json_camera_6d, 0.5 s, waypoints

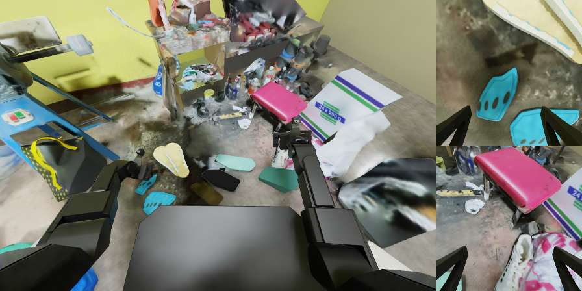R 310 -54 662, 11 -45 88, 98 -7 -16, 99. L -384 148 762, 4 35 94, 99 12 -8, 79. Base. Camera 834, 0 -51 -86
{"right": {"position": [0.310, -0.054, 0.662], "rotation": [-0.133, -0.889, -0.438, 0.985, -0.067, -0.162], "gripper": 0.099}, "left": {"position": [-0.384, 0.148, 0.762], "rotation": [0.144, -0.930, 0.339, 0.989, 0.123, -0.083], "gripper": 0.079}, "base": [0.000, 0.000, 0.000]}

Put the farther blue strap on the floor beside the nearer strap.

{"right": {"position": [0.309, -0.052, 0.667], "rotation": [-0.128, -0.884, -0.449, 0.986, -0.064, -0.156], "gripper": 0.099}, "left": {"position": [-0.384, 0.150, 0.766], "rotation": [0.147, -0.927, 0.345, 0.989, 0.128, -0.078], "gripper": 0.080}, "base": [0.000, 0.000, 0.000]}
